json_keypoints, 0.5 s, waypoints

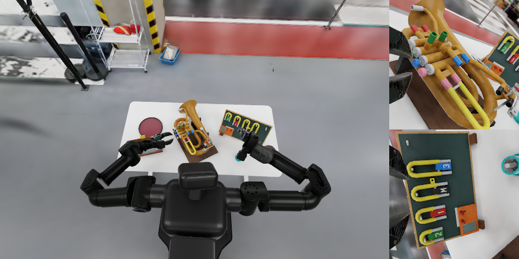R 463 -306 263, 68 -10 -72, 34 92 20, 55. L 457 186 148, 55 -61 -57, -79 -15 -59, 26. Camera -147 -10 1415, 47 3 -88, 5 -100 -1
{"right": {"points": [381.1, -294.5, 350.2, 450.3, -340.5, 255.9, 475.6, -271.8, 270.5]}, "left": {"points": [391.2, 259.6, 216.4, 438.7, 182.7, 134.2, 475.0, 189.7, 161.4]}}

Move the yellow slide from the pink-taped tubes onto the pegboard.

{"right": {"points": [386.9, -249.7, 341.8, 460.0, -267.9, 241.0, 480.8, -202.7, 272.5]}, "left": {"points": [391.1, 259.5, 216.5, 438.7, 182.6, 134.4, 474.6, 189.5, 161.3]}}
